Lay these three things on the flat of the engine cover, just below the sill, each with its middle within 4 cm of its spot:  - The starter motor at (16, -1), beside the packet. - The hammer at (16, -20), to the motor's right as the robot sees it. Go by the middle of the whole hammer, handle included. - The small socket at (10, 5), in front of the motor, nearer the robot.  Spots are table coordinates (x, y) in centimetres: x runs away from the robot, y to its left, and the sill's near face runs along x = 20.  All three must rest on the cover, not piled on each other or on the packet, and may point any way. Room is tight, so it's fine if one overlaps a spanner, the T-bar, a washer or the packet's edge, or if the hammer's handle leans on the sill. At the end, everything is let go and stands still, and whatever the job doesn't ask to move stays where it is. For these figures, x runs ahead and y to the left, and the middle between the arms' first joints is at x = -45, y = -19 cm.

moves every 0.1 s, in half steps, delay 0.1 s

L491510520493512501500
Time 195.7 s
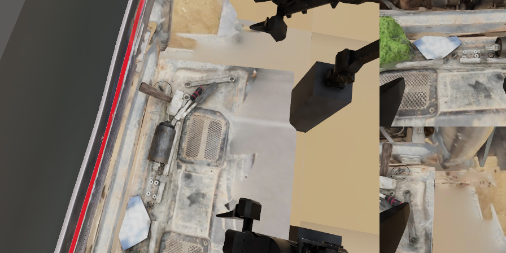C575 R551680385425564516520500598086 L520683236426566515521502598087

L482518541484526500500
L473530564474540500500
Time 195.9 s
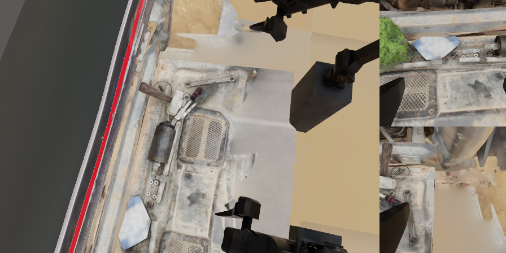C575 R551680385425564516520500598086 L519684238427566516526505597087

L468532574470546502500
L464536579470550502500
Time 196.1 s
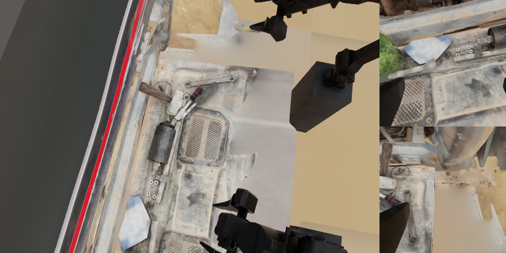C575 R551680385425564516520500598086 L516687244430568520539513591087

L464536579470550502500
L464534579470550502500
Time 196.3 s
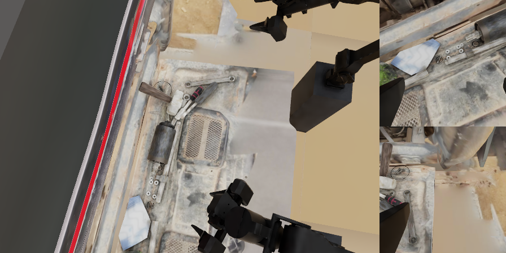C575 R551680385425564516520500598086 L513691252434570525555522581087

L466534581467550501500
L466536581467550501500
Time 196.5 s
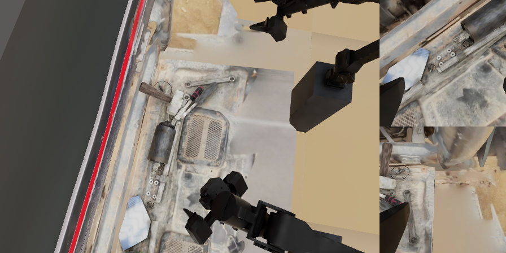C575 R551680385425564516520500598086 L509695260438573529568530567087

L466534578470550502500
L467536577470550502500
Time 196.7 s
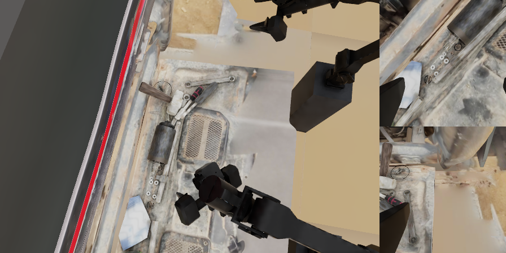C575 R551680385425564516520500598086 L506699268444577531578537550087

L466536578470550502500
L464538579469550500500
